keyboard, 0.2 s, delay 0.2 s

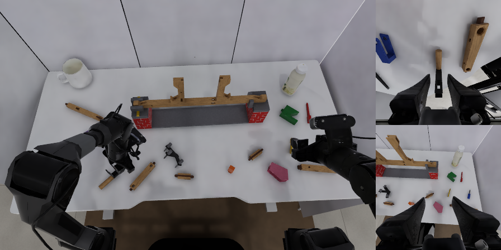R 298 578 236, -9 77 64, 99 1 12, 59. L -250 777 234, -25 94 -24, 70 1 -71, 38. Camera 834, -2 90 44, 100 2 0

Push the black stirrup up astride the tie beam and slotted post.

L> a2 f8 s2 x6
